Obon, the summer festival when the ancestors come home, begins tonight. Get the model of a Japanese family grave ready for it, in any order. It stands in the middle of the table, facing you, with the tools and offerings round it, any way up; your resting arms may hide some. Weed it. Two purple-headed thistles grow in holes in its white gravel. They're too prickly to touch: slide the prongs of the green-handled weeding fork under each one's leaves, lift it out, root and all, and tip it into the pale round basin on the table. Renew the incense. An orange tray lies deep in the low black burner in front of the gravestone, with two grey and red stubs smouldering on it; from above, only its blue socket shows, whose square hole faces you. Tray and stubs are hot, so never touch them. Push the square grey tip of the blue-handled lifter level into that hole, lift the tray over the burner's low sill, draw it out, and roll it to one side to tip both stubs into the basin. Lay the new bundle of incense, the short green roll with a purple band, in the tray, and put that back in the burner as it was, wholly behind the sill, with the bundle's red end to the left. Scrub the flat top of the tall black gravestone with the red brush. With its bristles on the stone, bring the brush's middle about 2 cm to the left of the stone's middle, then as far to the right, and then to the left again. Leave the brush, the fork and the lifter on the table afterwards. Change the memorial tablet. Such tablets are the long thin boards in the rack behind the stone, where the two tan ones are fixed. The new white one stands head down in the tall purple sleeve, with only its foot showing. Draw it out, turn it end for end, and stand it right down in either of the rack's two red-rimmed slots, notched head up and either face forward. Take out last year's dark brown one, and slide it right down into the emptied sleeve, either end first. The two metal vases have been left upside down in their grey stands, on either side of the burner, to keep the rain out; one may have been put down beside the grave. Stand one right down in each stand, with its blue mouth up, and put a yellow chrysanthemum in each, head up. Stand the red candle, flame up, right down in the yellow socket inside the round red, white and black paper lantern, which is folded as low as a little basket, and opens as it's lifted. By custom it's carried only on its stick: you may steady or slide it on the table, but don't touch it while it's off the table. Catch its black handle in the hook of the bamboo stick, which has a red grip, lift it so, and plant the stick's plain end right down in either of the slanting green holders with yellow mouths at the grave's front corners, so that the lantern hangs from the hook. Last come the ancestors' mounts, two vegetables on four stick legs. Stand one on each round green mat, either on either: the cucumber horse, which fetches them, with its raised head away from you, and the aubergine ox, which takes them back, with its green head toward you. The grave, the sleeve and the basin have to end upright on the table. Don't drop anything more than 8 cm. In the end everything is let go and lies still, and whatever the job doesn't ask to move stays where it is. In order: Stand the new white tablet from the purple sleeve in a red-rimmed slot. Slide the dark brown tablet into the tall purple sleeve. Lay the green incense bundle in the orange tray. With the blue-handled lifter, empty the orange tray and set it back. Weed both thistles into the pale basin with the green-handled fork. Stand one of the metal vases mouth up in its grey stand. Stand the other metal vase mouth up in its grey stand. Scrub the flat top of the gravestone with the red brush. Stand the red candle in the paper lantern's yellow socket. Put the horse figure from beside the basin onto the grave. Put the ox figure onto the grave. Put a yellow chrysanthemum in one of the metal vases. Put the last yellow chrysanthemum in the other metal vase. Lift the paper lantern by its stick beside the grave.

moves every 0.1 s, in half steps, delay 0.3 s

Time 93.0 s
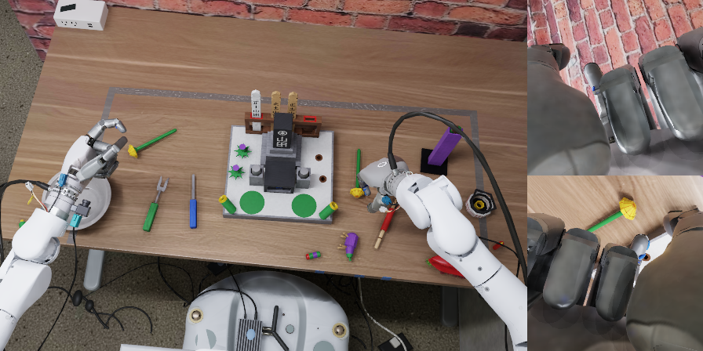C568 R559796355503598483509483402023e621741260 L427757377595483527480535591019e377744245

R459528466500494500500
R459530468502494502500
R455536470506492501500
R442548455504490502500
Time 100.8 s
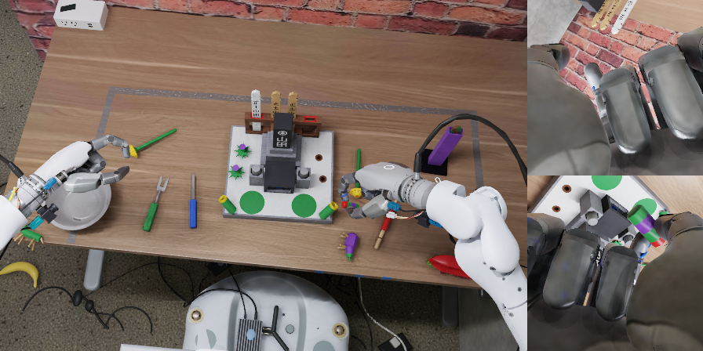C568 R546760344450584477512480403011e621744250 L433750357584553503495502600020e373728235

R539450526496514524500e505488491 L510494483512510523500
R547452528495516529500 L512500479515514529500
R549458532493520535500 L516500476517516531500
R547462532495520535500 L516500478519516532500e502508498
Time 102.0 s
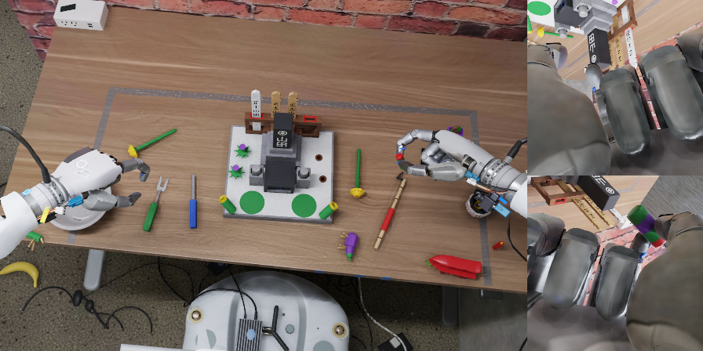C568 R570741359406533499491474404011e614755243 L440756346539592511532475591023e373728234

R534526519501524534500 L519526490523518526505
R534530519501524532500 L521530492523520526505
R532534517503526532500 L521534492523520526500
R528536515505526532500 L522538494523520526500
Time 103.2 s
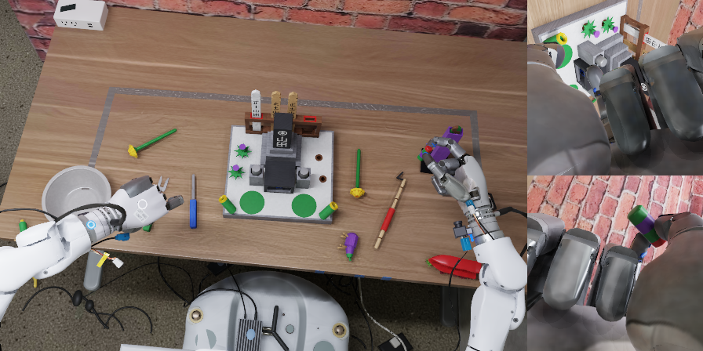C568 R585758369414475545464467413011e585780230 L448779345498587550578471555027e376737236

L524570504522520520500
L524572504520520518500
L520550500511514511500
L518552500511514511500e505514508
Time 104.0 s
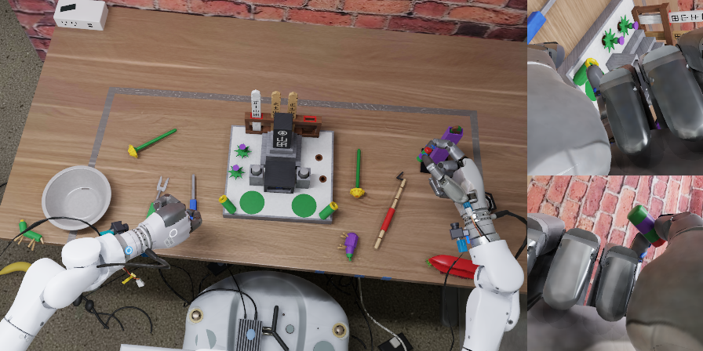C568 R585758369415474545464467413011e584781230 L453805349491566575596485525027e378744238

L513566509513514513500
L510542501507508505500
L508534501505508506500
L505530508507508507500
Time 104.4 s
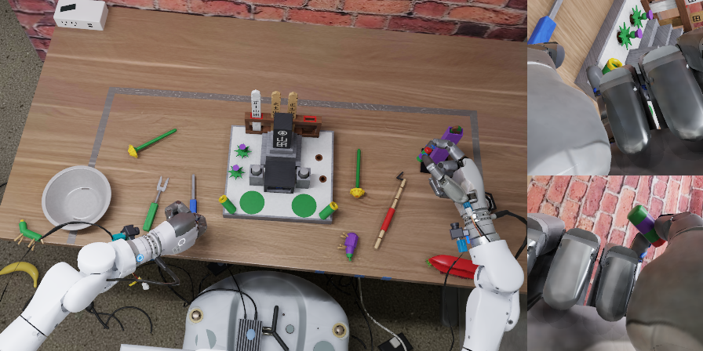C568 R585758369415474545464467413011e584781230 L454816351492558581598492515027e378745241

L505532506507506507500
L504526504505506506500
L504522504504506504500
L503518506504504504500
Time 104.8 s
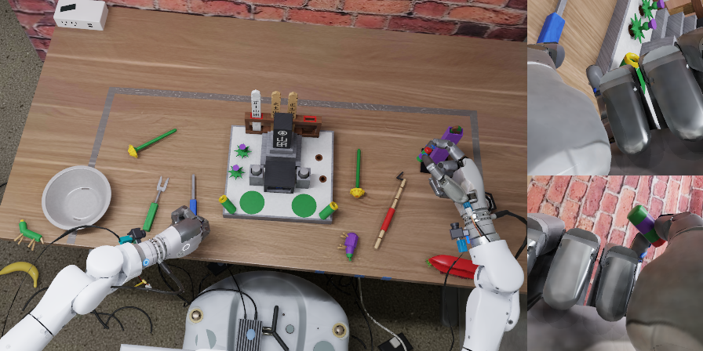C568 R585758369415474545464467413011e584781230 L455821352493554584599496511027e378747243

L502516502502504502500
L502514504502504502500
L502514504504504504500
L502512504
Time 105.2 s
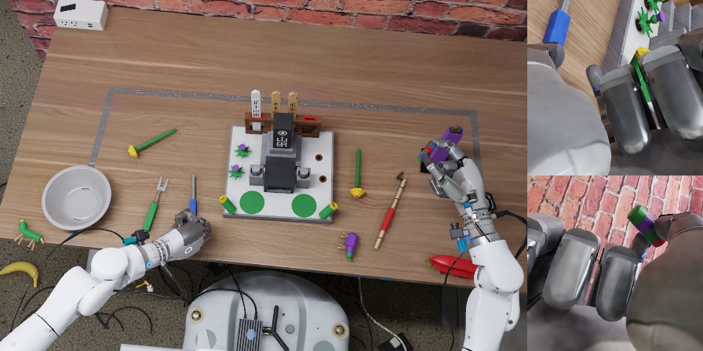C568 R585758369415474545464467413011e584781230 L456825352494552585600498508027e379748245

L502508500
hold
hold
hold
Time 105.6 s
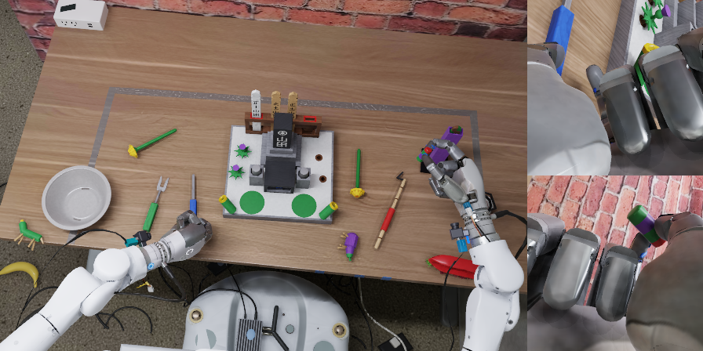C568 R585758369415474545464467413011e584781230 L456827353495550586600499506027e379749246

L499510512
L498522522
L499526528
L499524528500502500500
L500518524
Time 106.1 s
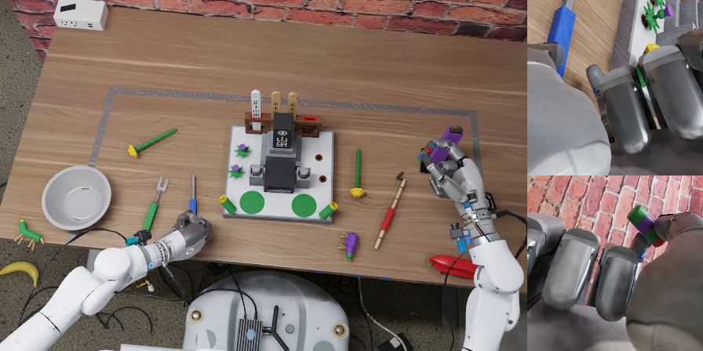C568 R585758369415474545464467413011e584781230 L456830355495550586600499506027e380751248

L498516520
L501512514
L499510510
L501504506502500500491
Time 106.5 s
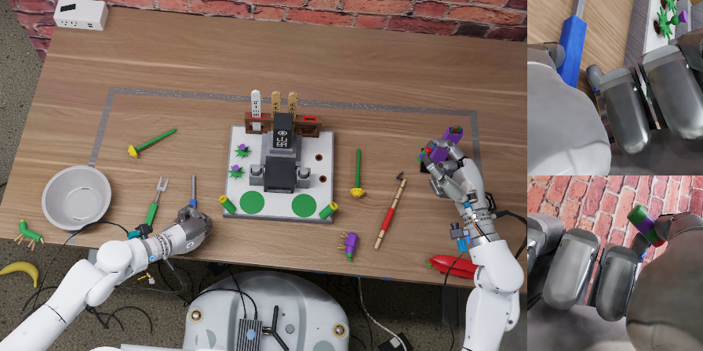C568 R585758369415474545464467413011e584781230 L455833359496550586600499505027e381754250

L500500502502500500491
L502500500500500500484
L500500500500500500487
L500500500500500500490
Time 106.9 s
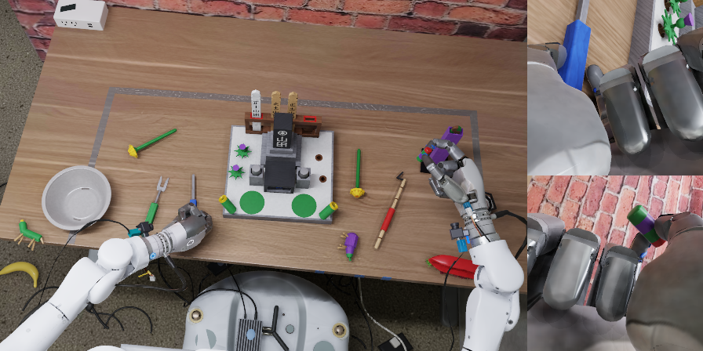C568 R585758369415474545464467413011e584781230 L455834360496550587600499505020e382755251

L500500500500500500495
L500500500500500500495
L500484500500500500495
L500468500
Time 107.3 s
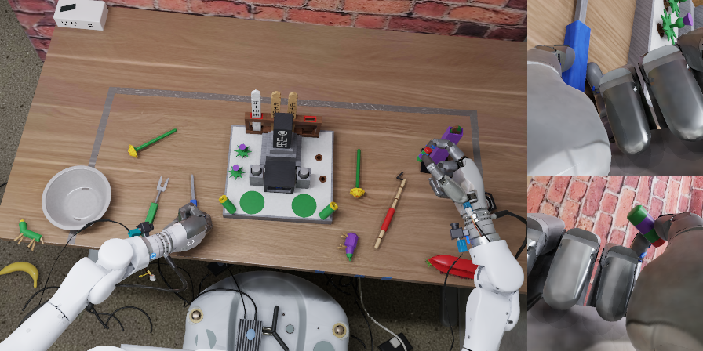C568 R585758369415474545464467413011e584781230 L455834360496550587600499505014e382755251

L498450502
L498440502
L498460502
L498484502e490484505
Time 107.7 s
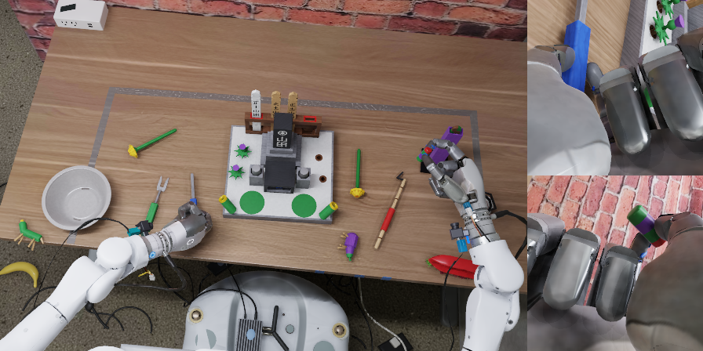C568 R585758369415474545464467413011e584781230 L456828360496550586600499505014e381752251

Le494490505
hold
hold
hold
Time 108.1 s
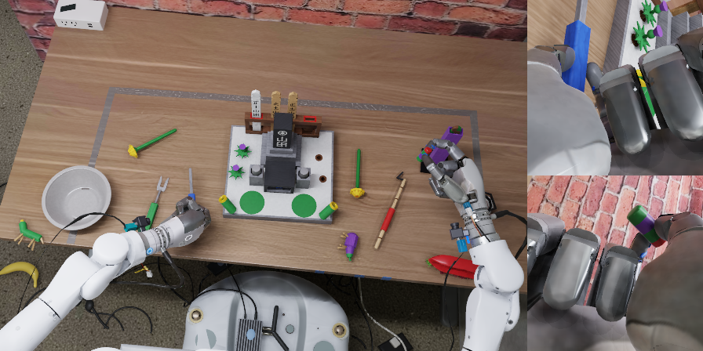C568 R585758369415474545464467413011e584781230 L456824360496550587600499505014e379749251

hold
R473504492496496498500 L505494469
R448510485490492497500 L513486443
R432512478488490497500 L519482424498504500490
R454510484492494499500 L511486451
R454514484494494499500 L514486455
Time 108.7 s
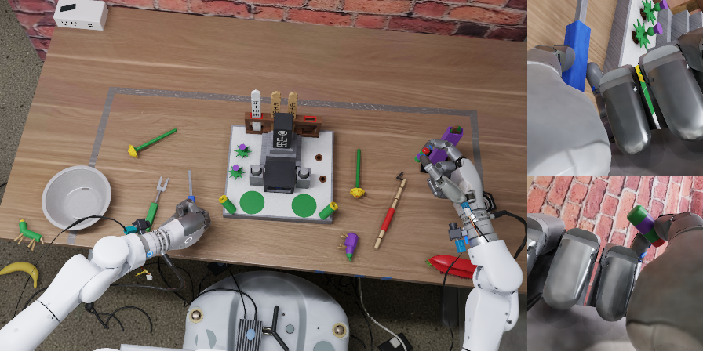C568 R579759367413476543467464413011e584780228 L457823353496550587600499505014e378747248

R446520483492492497500 L519484446
R434524480490490497500 L527482427500504498490
R458516486494494499500 L518488452
R458520486494496499500 L520490456
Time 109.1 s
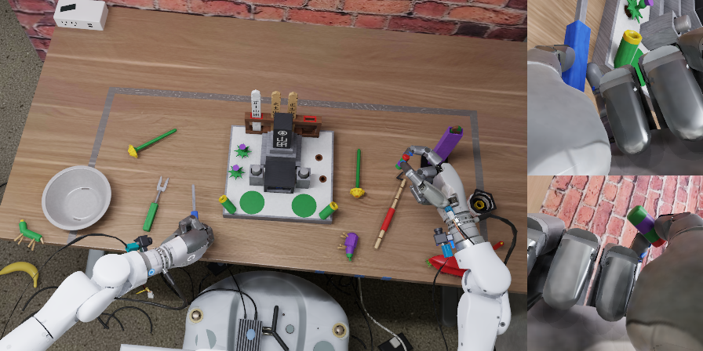C568 R571762365411479540470461413011e583779224 L459821345497550587600500504014e377743242

R450528485492494499500 L527486447
R436532480492492499500 L538484430500504498490
R461522488494496499500 L524490454e497480484
R461524488494496501500 L528490461e495486494
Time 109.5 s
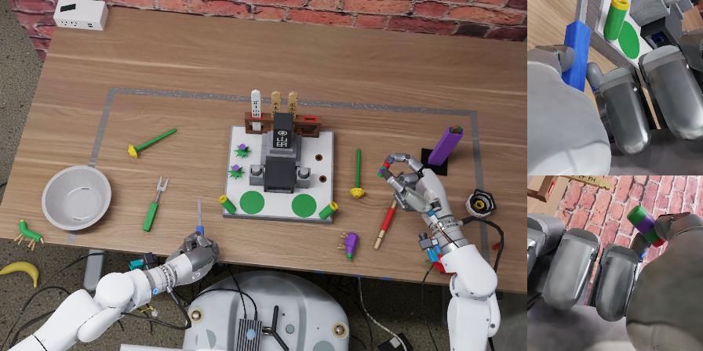C568 R560766362409483537473457414011e583779221 L465818333499550587600499502014e376739236

R453532486494494499500 L540490458502502500490
R440542482492492499500 L557490440500506498490
R442544481492494499500 L566496450498506498490
R444548481492494499500 L571498461498506498490
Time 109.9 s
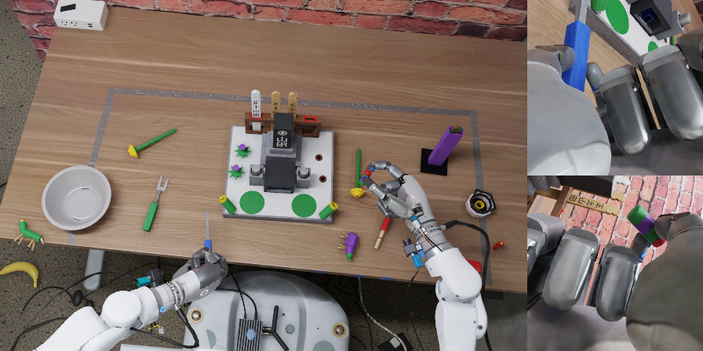C568 R553771360407485535476454415011e581779219 L470816326499549587600499501014e376738234

R448548483492494501500 L572496473500506498490
R452552484492494501500 L574500493502506498490
R456560486492494499500e501496494 L578506513502506496490
R458560486492494499500e504498498 L575506523502506496490
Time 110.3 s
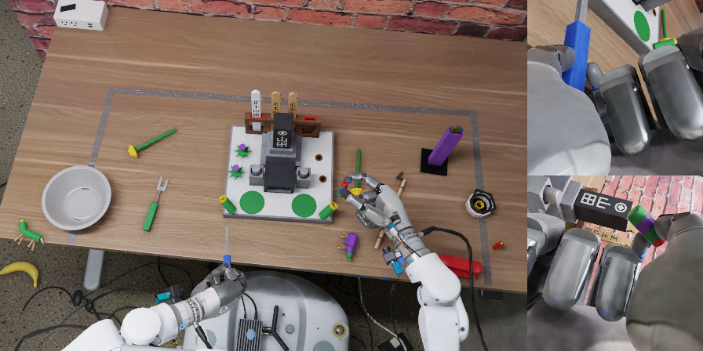C568 R542780356406487531479450416011e580778217 L482816318502550587600499498014e378743236

R463564487492494499500 L564510538
R465564487494494499500 L557512551502504498490
R467566489494494499500 L554514559502504498490e543566554
R479538494 L546514562e540554559
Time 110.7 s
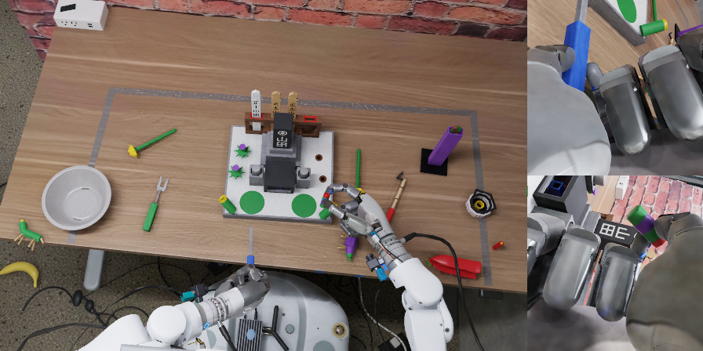C568 R533793354404490528482445418011e579778216 L496819322506550586600497495014e385758243

R492514499 L536514561502504500490
L527512554
L522510544
L514504525
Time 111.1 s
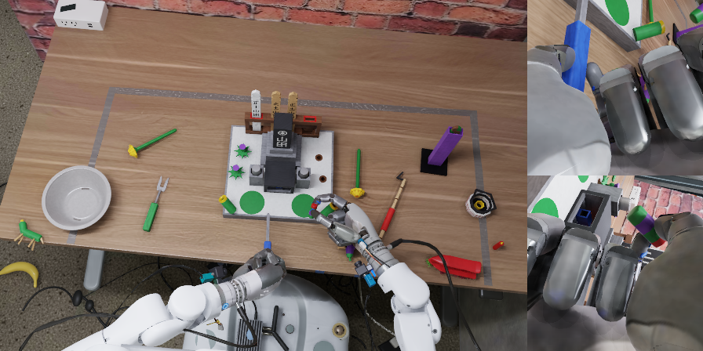C568 R530799353404491526484444419011e579779217 L504822332508549587600496493014e392767250

L510502521
L506504522500502500490
L506504524
L506502520
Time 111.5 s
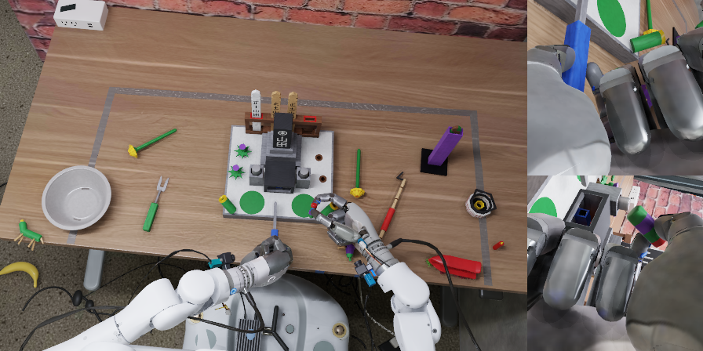C568 R530799353404491526484444419011e578779217 L507823338509549587600496492014e396771255

L505502516
L505502516
L505502516
L505502516
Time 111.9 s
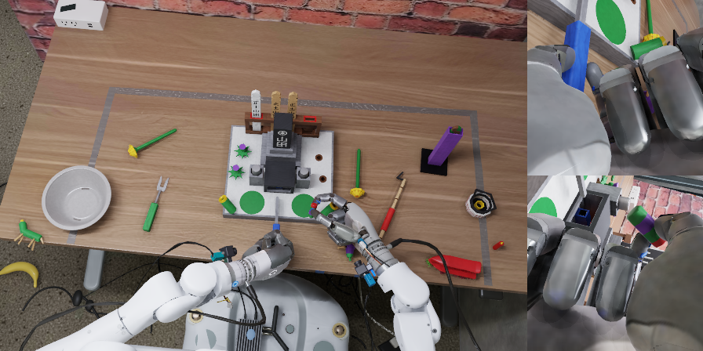C568 R530799353404491526484444419011e578779217 L507824342509549587600496492014e397773258

L503500510
hold
hold
hold
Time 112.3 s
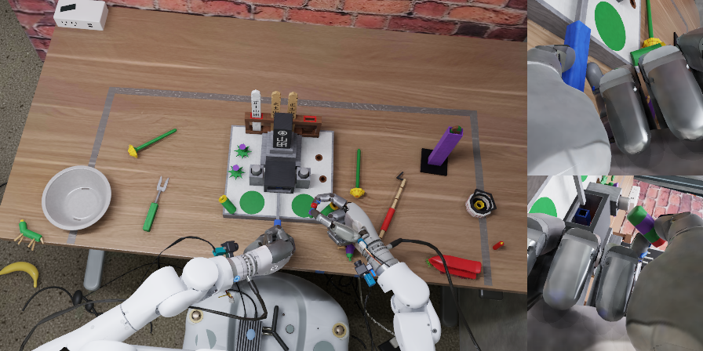C568 R530799353404491526484444419011e578779217 L508825344509549587600496492014e398773259

L500500504500502498490
L501502506
L497502512500502498490
L497500512
L497498514
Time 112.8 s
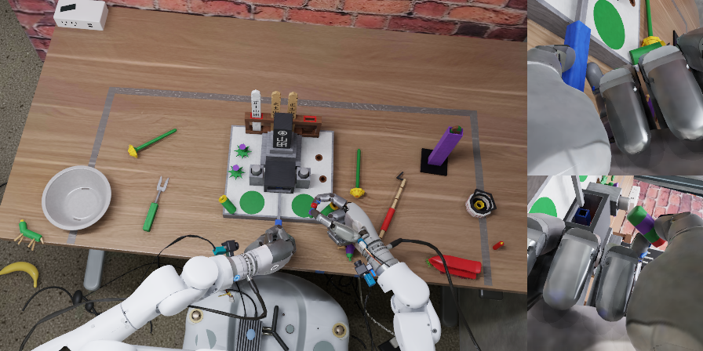C568 R530799353404491526484444419011e578779217 L508825344510549586599495491014e398773260

L497498514500500500490
L499498514
L500498516
L499500514
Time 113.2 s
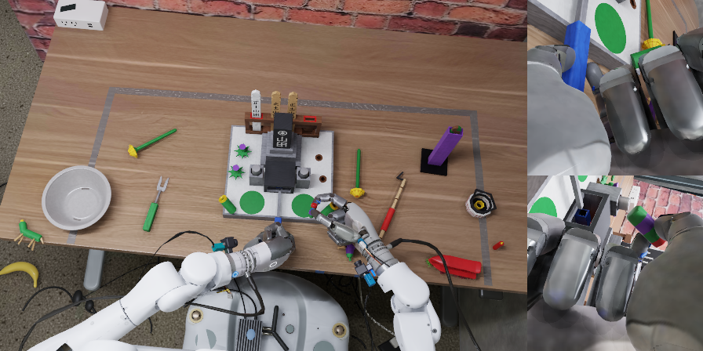C568 R530799353404491526484444419011e578779217 L508825346512550586599495490014e399773261

L499500514
L501500512
L501498514
L501498508
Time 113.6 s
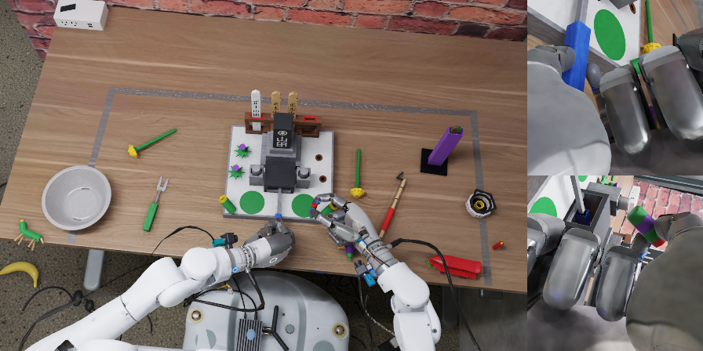C568 R530799353404491526484444419011e578779217 L508825348511550586599495490014e399774263

hold
hold
hold
L501500506
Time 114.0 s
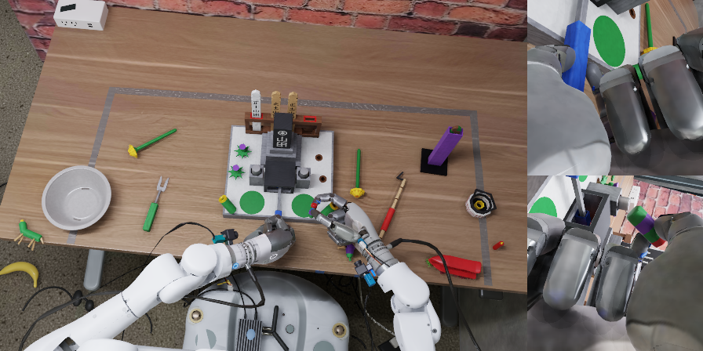C568 R530799353404491526484444419011e578779217 L508825350511550586599495490014e400774264

L501500512
L502500516
L503500516
L503498512
L501498506500498500490
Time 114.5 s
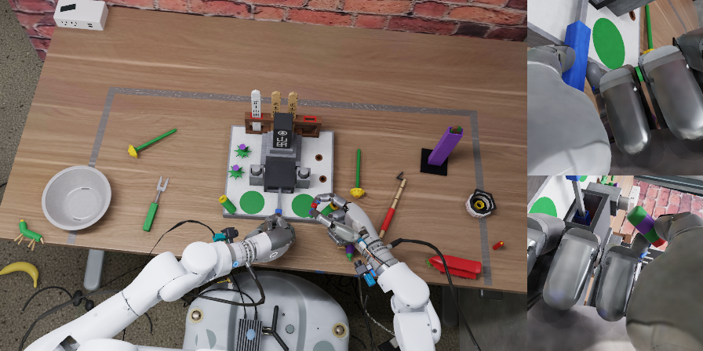C568 R530799353404491526484444419011e578779217 L508825352511550586599495490014e400774265

L500494502
L500490500
L500486500
L500484502
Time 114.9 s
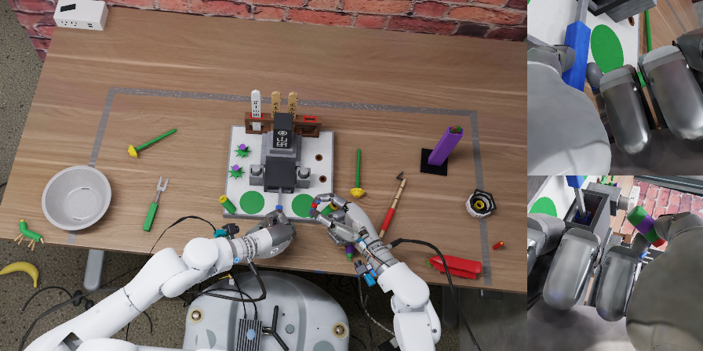C568 R530799353404491526484444419011e578779217 L509825353511550586599495491014e401775266

L498488502
L498494502
L498498504
hold
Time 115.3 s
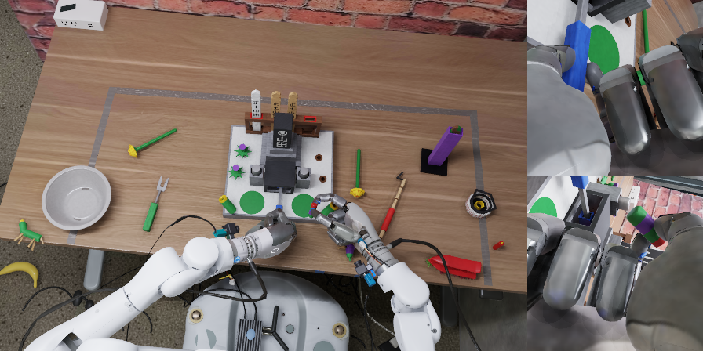C568 R530799353404491526484444419011e578779217 L509822353511550586599495490013e401774266

hold
L494500501500502500490
L490500499
L491500491502502498490
L494500482
L497500470
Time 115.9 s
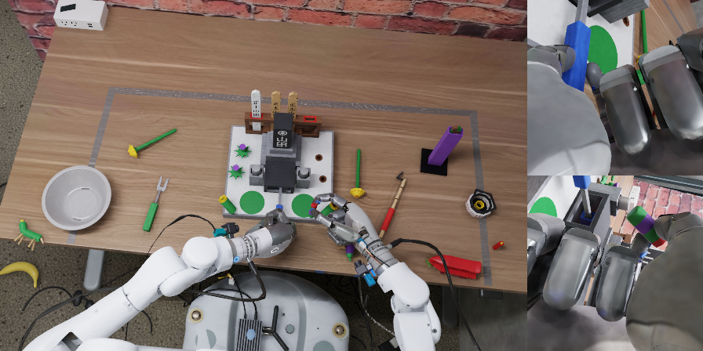C568 R530799353404491526484444419011e578779217 L508822353512550586599495490013e400774265

L497498466
L496496462
L496496458
L496496454
